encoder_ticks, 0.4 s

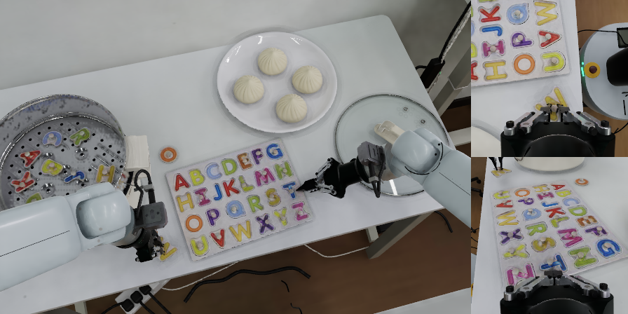R joints -30 36 -28 70 27 4 -52, 462 -220 14, 18 69 -70, 97 -24 1, 0. L joints 149 53 -77 -98 -49 30 26, 400 125 49, -2 -19 -98, -100 6 1, 8. Camera 118 33 1071, 40 -11 -91, -26 -96 0
1704,2455,1735,2850,2350,2091,1454,0,3740,2656,1171,930,1486,2386,2344,8

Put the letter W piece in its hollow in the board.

1703,2455,1733,2850,2348,2087,1455,0,3757,2741,1119,902,1122,2522,2051,0
